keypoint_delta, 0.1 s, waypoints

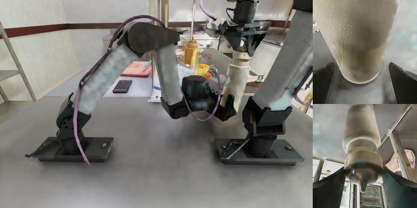R 293 110 541, 0 100 4, -36 -4 93, 57. L 277 325 531, 93 8 37, 37 1 -93, 86. Camera 339, -1 50 86, 100 2 0

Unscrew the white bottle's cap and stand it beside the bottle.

R500500500485498537515502461 L448479485502493496498494504
